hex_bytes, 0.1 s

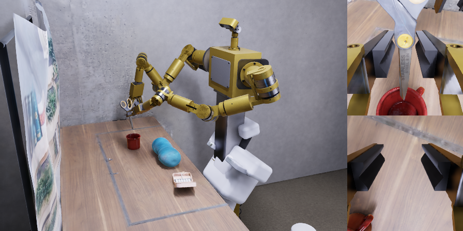R -281 736 2109, -20 95 24, 76 0 65, 44. L -275 696 1919, -50 48 72, 82 1 57, 24. Camera 907, 0 34 94, 100 0 0

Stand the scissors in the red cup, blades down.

8008008008008008007F76BE7F2856800800800FFF
